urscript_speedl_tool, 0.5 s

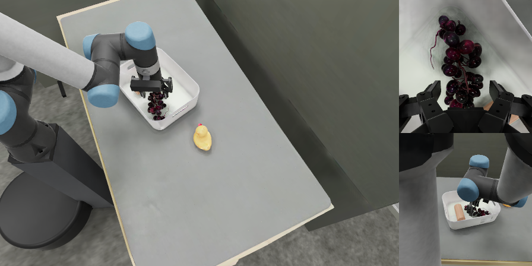R -160 812 565, 0 100 0, -100 0 4, 72. Camera 858, 0 89 45, 100 0 0

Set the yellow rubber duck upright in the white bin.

speedl(in_tool([0.122, -0.149, -0.155, 0.01, 0.00, 0.04]), a=5)
rq_move(38)
